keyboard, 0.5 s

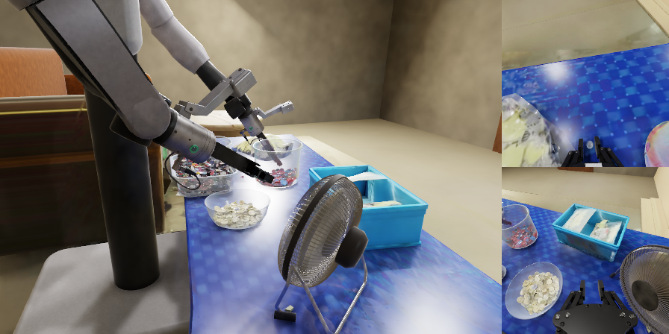R 22 223 596, 68 56 47, 55 2 -83, 22. L 100 382 1167, 54 83 12, 9 8 -99, 20. Camera 396, 0 33 95, 100 0 0

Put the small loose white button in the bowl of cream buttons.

R> x1 L> d2 f1 x5
